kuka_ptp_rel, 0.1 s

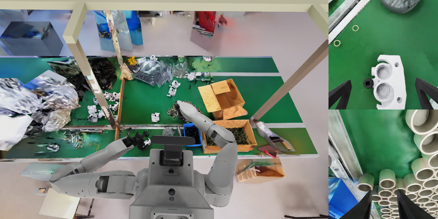R joints -55 -26 75 70 38 -47 89, 634 -137 46, -4 -25 -97, 100 -7 -2, 35. L joints 3 66 -43 -123 46 39 1, 391 182 72, 36 -45 -82, -77 -64 1, 89. Camera -108 38 1422, 51 0 -86, 3 -100 2

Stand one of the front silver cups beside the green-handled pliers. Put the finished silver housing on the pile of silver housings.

R: PTP_REL {A1 0.23, A2 0.02, A3 -0.02, A4 -0.04, A5 -0.04, A6 -0.07, A7 -0.23}
R: GRIP(35.2)
L: PTP_REL {A1 0.06, A2 -0.10, A3 -0.21, A4 0.30, A5 -0.21, A6 -0.15, A7 0.12}
L: GRIP(89.0)
